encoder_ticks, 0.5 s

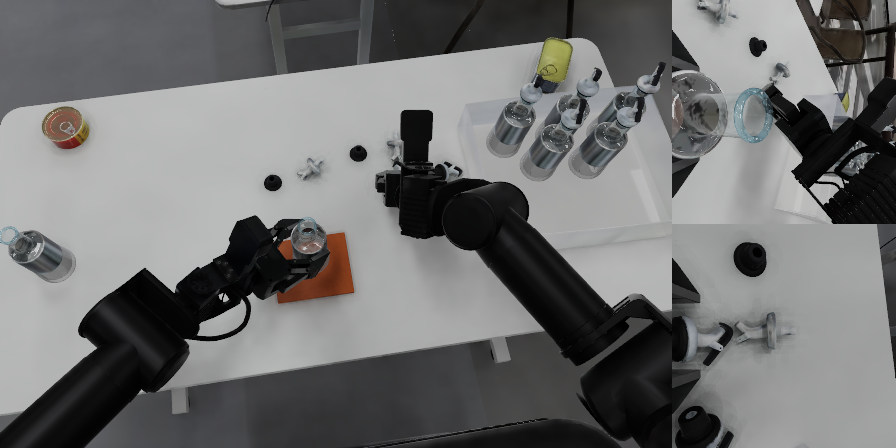R joints -29 -16 36 -74 -69 40 -50, 565 -141 22, 57 -8 -82, -15 -99 -1, 51. L joints -25 44 -60 -94 36 7 -15, 449 35 83, 44 -79 -43, -88 -48 0, 58. Camera 161 39 879, 37 -6 -93, -15 -99 0
1718,1863,2463,1207,1268,2503,1474,51,1768,2545,1368,978,2462,2130,1880,58

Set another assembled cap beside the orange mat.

1714,1858,2472,1208,1264,2499,1473,50,1780,2538,1385,977,2454,2137,1871,17
